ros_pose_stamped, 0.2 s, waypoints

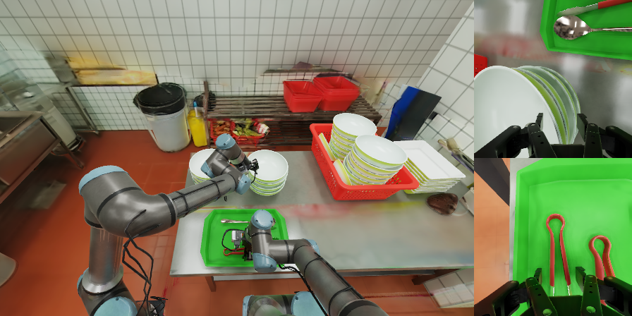R 257 -119 24, -1 17 -98, 100 -2 -1, 55. L 596 -169 177, 14 -43 -89, -15 88 -45, 56. Camera -69 -67 975, 71 -3 -71, -3 -100 1
right_pose: {position: {x: 0.2572, y: -0.1194, z: 0.0243}, orientation: {x: -0.712, y: -0.696, z: -0.059, w: 0.064}}
right_gripper: {position: 0.0554}
left_pose: {position: {x: 0.5956, y: -0.1686, z: 0.1767}, orientation: {x: -0.089, y: 0.968, z: -0.228, w: 0.050}}
left_gripper: {position: 0.0557}

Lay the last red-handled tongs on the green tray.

right_pose: {position: {x: 0.2570, y: -0.1192, z: 0.0466}, orientation: {x: -0.712, y: -0.696, z: -0.060, w: 0.064}}
right_gripper: {position: 0.0558}
left_pose: {position: {x: 0.5928, y: -0.1579, z: 0.1967}, orientation: {x: -0.089, y: 0.968, z: -0.228, w: 0.051}}
left_gripper: {position: 0.0559}
